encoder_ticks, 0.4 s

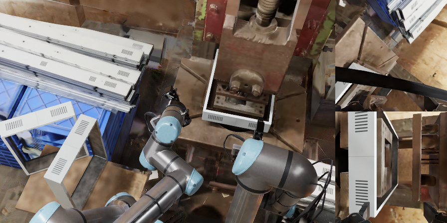R joints 81 -67 148 -248 -84 88, 527 -116 319, 97 -4 -23, 23 0 97, 87. L joints 58 -124 132 -147 -65 33, 471 201 492, 80 0 -60, 48 60 64, 87. Camera -392 69 1784, 53 11 -84, 21 -98 0
2973,1289,3732,-770,1088,3053,87,2708,643,3546,381,1309,2423,87

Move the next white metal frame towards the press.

2973,1289,3732,-769,1088,3053,88,2730,630,3494,486,1290,2383,87
